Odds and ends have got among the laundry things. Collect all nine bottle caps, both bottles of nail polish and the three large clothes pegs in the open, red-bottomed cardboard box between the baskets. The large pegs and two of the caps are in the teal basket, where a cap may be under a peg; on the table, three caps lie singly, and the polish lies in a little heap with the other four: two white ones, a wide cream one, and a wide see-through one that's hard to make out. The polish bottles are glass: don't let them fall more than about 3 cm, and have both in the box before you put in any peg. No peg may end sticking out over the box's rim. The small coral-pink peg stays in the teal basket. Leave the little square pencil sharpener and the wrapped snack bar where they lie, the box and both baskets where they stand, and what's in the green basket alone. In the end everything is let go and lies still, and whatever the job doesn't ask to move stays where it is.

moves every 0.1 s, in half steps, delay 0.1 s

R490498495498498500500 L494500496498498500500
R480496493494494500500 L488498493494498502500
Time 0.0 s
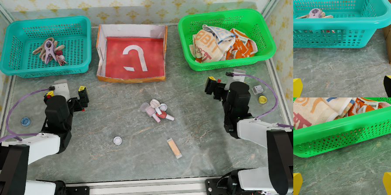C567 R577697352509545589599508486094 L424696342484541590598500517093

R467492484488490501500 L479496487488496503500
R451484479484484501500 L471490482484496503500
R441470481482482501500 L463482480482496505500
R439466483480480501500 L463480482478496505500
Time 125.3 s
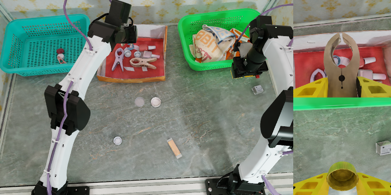C567 R588686351504600506599495511030 L481681395515577562599488491031

R466440506516496495500 L493524518510482495500
R470440506516498495500 L501512524516482495500
R468438508516498495500 L503530522512482495500
R474440507516498495500 L503524518510484497500
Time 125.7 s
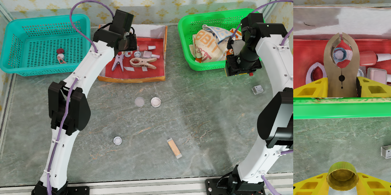C567 R583685352505600508599494513030 L480691394510579560599488499031

R472442506514498495500 L503540518506486498500
R470446506514498495500 L499560516502486500500
R468446508514498497500 L497566514500486502500
R459450510516496497500 L497560510500490504500
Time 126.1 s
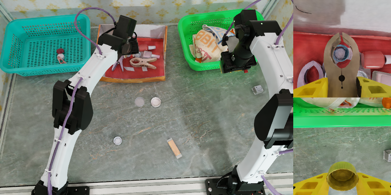C567 R578682354505599512599493515030 L480699395507580559599488505031

R453450513516496497500 L497546510500492504500
R447450517516496497500 L499516512506496502500
R443450523518498497500 L502510508
R445458521516498499500 L502508506504498500514
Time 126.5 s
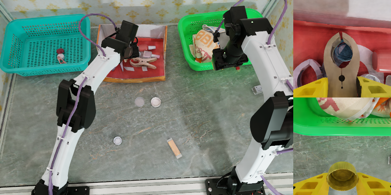C567 R569678357505598518598492518030 L480707395503582557599490509031

R447470519514500499500 L502510506504498500513
R447472521514500499500 L504488508508498498507
R445468525516500499500 L503464510512498497500
R449466525518500499500 L503434510518500495500
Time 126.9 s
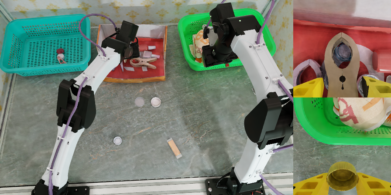C567 R559676360504597522598492519030 L480708395503582557599490509043

R455468522518502499500 L503406510524502493500
R461470522518502501500 L503380510530504494500
R462468528520502501500 L503352512532506494500
R473468527518502501500 L507356518532506492500
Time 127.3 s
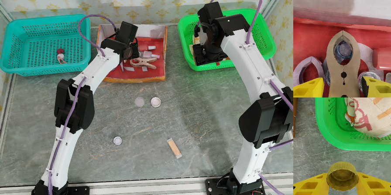C567 R553675360503597524598492520030 L479707394504582558599489509043

R471468526518502501500 L507348518530508494500
R466466528520500501500 L505346516528508496500
R469468526518500501500 L505358514526508495500
R448466533524500505500 L500352508522510497500
